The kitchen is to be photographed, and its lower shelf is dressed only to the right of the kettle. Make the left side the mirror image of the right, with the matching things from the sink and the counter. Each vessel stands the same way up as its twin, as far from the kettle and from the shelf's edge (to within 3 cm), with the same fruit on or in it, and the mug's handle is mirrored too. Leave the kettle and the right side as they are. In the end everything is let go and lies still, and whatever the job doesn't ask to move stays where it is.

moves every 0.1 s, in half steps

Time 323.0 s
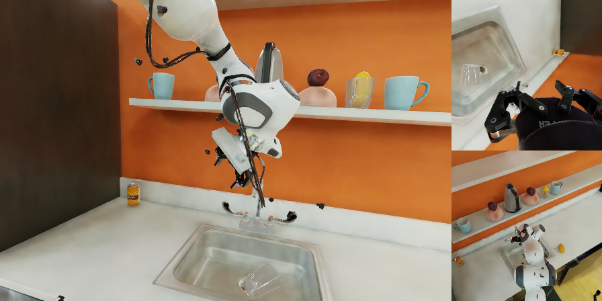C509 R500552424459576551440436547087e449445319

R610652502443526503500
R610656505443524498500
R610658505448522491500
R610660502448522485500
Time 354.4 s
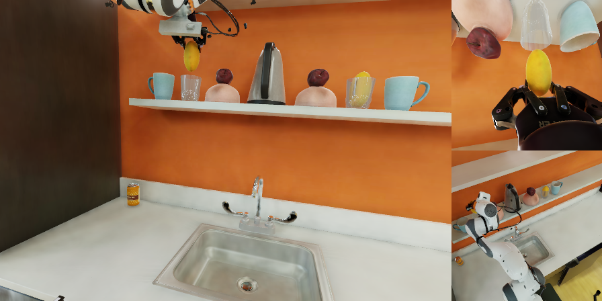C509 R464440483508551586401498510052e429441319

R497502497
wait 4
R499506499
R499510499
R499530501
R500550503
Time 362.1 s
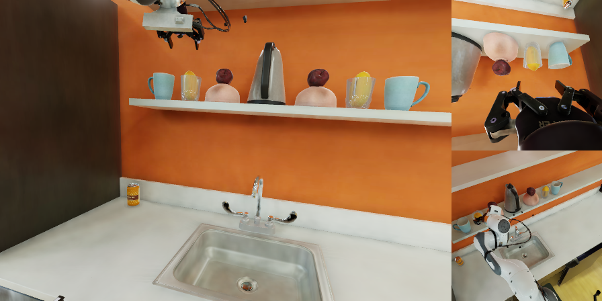C509 R462446455507551586400498509087e419436292

done
